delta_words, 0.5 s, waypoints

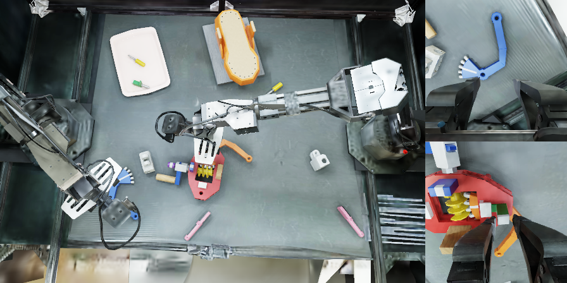R 6 867 239, 0 100 -1, 18 1 98, 20. L -267 848 113, 1 100 -2, -65 -1 -76, 45. Camera 937, 1 96 28, 100 -1 0

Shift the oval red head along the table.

R right 2 up 38 near 15 ccw 20 tipleft 1 open 16 L left 3 down 34 near 23 tipaway 1 cw 3 tipleft 1 open 1
